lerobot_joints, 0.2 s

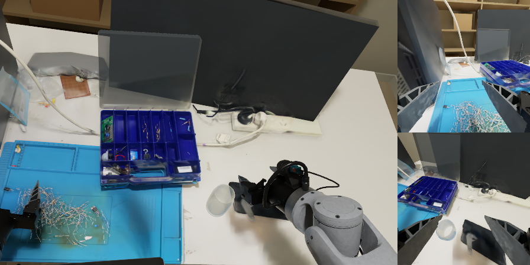R joints 12 32 -31 -135 72 30 -1, 349 -329 179, 75 18 -64, 25 -97 1, 82. L joints 137 -64 -90 -135 -20 11 8, 357 183 134, 95 -18 -26, -18 -98 1, 83. Camera 1 -6 893, 52 -23 -82, -12 -97 20
{"right_j1.pos": 12.4, "right_j2.pos": 32.3, "right_j3.pos": -30.5, "right_j4.pos": -134.6, "right_j5.pos": 71.7, "right_j6.pos": 30.2, "right_j7.pos": -1.2, "right_grip.pos": 99, "left_j1.pos": 136.9, "left_j2.pos": -63.6, "left_j3.pos": -90.2, "left_j4.pos": -135.3, "left_j5.pos": -20.2, "left_j6.pos": 10.8, "left_j7.pos": 7.5, "left_grip.pos": 100}

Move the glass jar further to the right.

{"right_j1.pos": 12.8, "right_j2.pos": 29.8, "right_j3.pos": -35.1, "right_j4.pos": -136.7, "right_j5.pos": 72.7, "right_j6.pos": 28.5, "right_j7.pos": -6.8, "right_grip.pos": 99, "left_j1.pos": 136.9, "left_j2.pos": -63.6, "left_j3.pos": -90.2, "left_j4.pos": -135.3, "left_j5.pos": -20.2, "left_j6.pos": 10.8, "left_j7.pos": 7.5, "left_grip.pos": 100}
